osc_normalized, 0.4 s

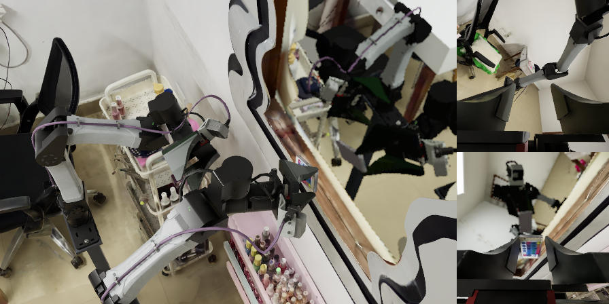R 482 -210 609, 95 -30 -9, -22 -44 -87, 53. L 287 -6 465, -6 -100 4, -42 6 91, 75. Camera 91 -630 1475, 26 53 -81, 90 -44 0

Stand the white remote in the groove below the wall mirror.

[0.003, -0.004, -0.013, -0.008, 0.012, -0.001, 0.13, 0.005, -0.004, -0.003, 0.000, 0.013, 0.011, -0.74]
